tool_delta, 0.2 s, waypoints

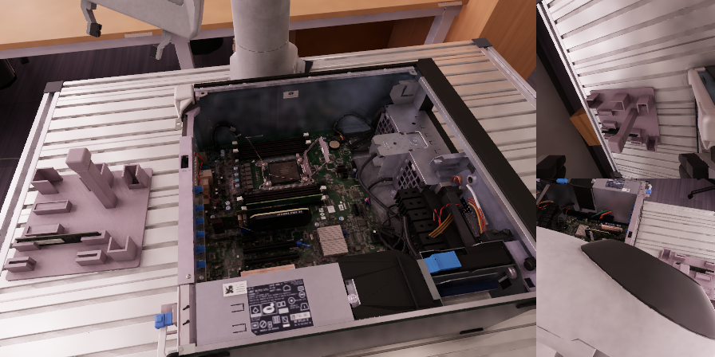R -220 282 470, -36 83 -43, 93 35 -10, 78. Camera 510, -1 81 59, 100 1 0

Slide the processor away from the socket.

R533520496488506481500
